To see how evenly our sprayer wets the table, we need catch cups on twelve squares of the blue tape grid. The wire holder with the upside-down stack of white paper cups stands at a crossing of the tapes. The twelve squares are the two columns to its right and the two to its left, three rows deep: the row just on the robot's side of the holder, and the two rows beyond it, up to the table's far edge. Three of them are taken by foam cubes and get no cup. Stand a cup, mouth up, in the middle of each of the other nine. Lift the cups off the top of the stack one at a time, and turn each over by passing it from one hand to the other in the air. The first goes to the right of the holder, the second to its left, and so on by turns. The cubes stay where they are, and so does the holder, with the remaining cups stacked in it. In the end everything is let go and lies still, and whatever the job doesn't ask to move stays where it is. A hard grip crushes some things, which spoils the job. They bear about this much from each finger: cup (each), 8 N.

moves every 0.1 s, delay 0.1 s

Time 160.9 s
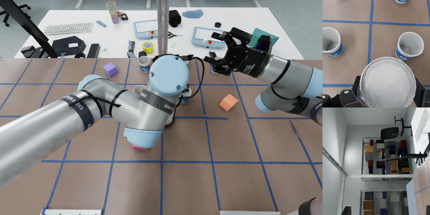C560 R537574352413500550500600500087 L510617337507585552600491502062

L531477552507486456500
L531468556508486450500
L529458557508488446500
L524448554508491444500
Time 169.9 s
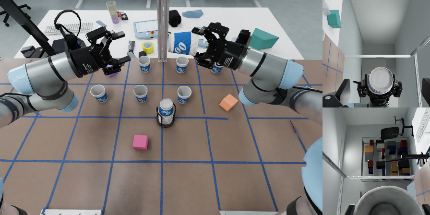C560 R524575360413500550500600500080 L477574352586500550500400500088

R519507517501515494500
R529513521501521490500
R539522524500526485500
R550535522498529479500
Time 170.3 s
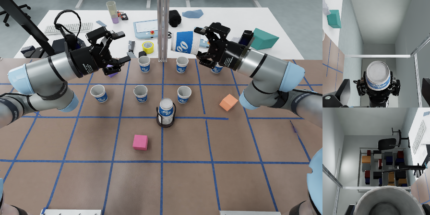C560 R528576364419503559504600500080 L477574352586500550500400500088

R561550517496532473500
R571566506493532466500
R580581492489531460500
R587594475485528454500
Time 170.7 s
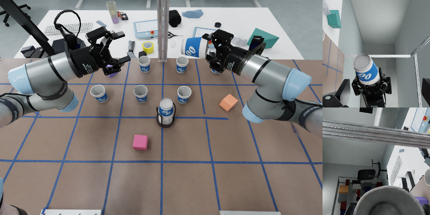C560 R542587368440520577523597493080 L477574352586500550500400500088

R569576474487520463500
R572582459483517460500
R574587443480513458500
R559569451483509467500
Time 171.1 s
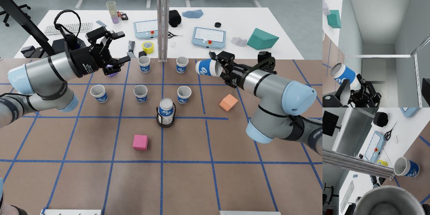C560 R560608362467546583551582474080 L477574352586500550500400500088

R564575436479507463500
R566577423476504461500
R569580409472502458500
R555562425477501467500
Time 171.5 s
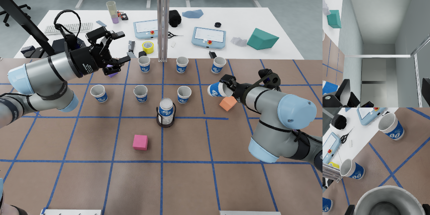C560 R575626347491567574570557457080 L477574352586500550500400500088

R553558420476498468500
R548551421476497470500
R545547421476496472500
R539539428478495476500
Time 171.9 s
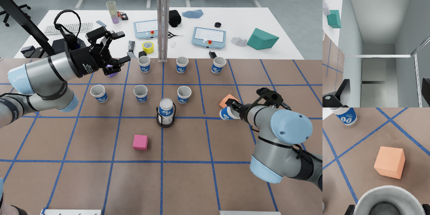C560 R588642327511581558582525449080 L477574352586500550500400500088

R530529444483496482500
R520518463488497488500
R512510478493498493500
R506505489496499496500
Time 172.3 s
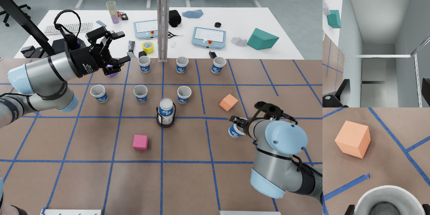C560 R596650313523586545586503450080 L477574352586500550500400500088

R503502494
R501500497
hold
hold
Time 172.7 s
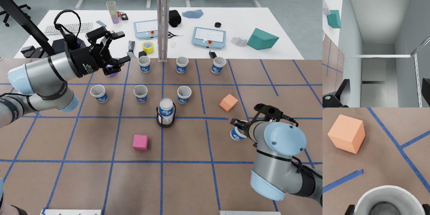C560 R597651310525587543587500450080 L477574352586500550500400500088

hold
R500508501
R500526502
R500542502
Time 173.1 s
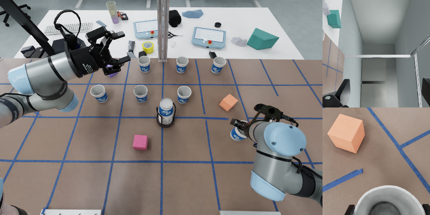C560 R597651310525587543587499450080 L477574352586500550500400500088

R500546500
R500537500
R500525499
R500514499
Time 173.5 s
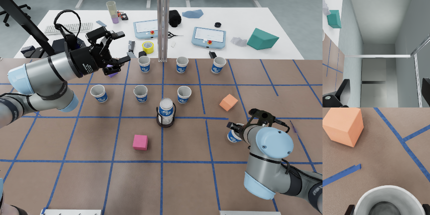C560 R597660310525587543587499450080 L477574352586500550500400500088

R500507500
R500504500
R500502501
hold
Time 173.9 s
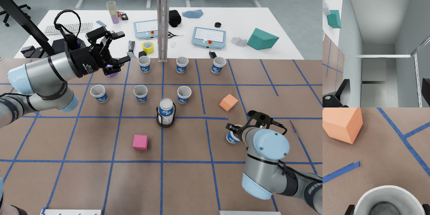C560 R597663310525587543587499450080 L477574352586500550500400500088

hold
hold
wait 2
R501499500501500500507
R501500500500500500507
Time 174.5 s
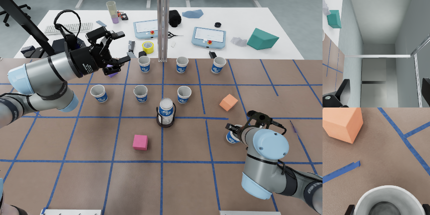C560 R597663310525587543587500450080 L477574352586500550500400500088

R500500500500500500507
R500500499500500500507
hold
hold
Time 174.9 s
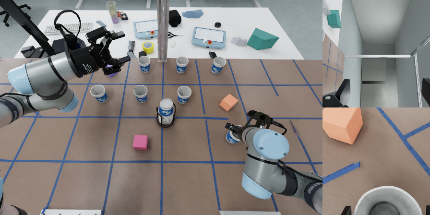C560 R597663311525587543587500450087 L477574352586500550500400500088

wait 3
R500495501
R500483501
R500466501
R500451500
R499444498
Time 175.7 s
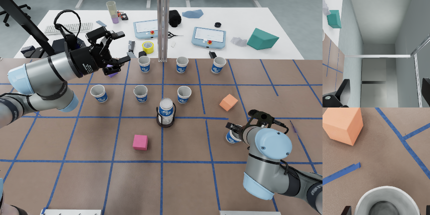C560 R597660310525587543587500450087 L477574352586500550500400500088

R499449496
R499463496
R499476497
R500487499
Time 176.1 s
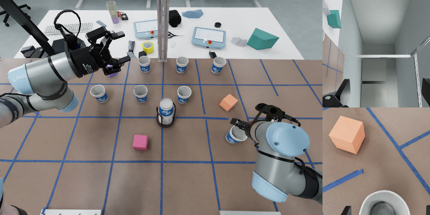C560 R597648310525587543587500450087 L477574352586500550500400500088

R500493500
R500497501
hold
hold
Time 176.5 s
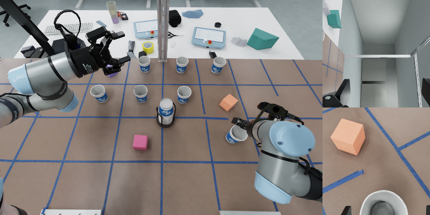C560 R597646309525587543587500450087 L477574352586500550500400500088

hold
R495498504500499500500
R481494513500496500500
R459488526500491500500
R430481539500486501500
R400475549499480501500
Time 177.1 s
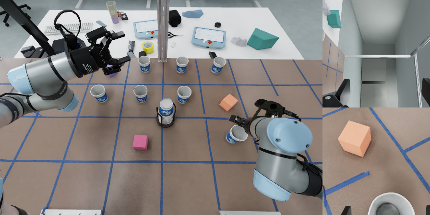C560 R592644313524586544588500453087 L477574352586500550500400500088

R370470551499476500500
R391476539499481500500
R373476533500479500500
R360476524500478500500
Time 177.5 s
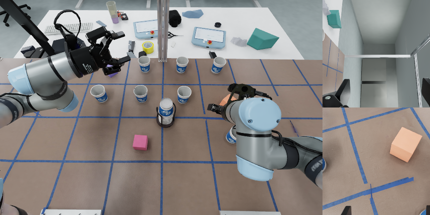C560 R567637325516587547595500469087 L477574352586500550500400500088

R386482516500482500500
R375482508500481500500
R375484499500482500500
R379485493500483500500
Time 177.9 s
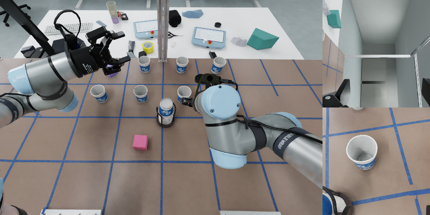C560 R537632331508587549599500485087 L477574352586500550500400500088

R399489490500486500500
R430493491500490500500
R458497493500494500500
R478499496500497500500
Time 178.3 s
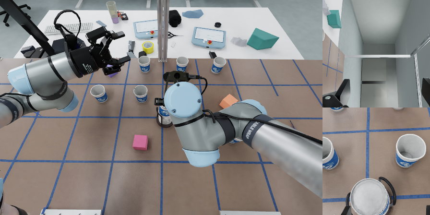C560 R513629330501587550600500497087 L477574352586500550500400500088

R490500498
R495501499
R498502500
hold
